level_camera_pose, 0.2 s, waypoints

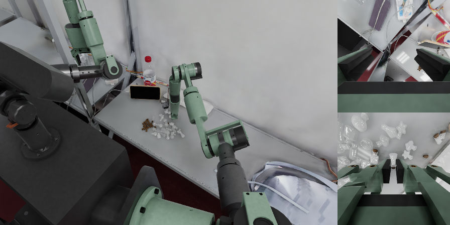R 25 924 732, 0 98 18, -4 -18 98, 10. L -364 713 867, 0 100 0, 99 0 13, 75. Camera 953, 0 78 63, 100 0 0
R506731433500598518496482598010 L409678467500600500599500513075

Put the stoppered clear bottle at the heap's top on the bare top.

R508726432500598518497482598007
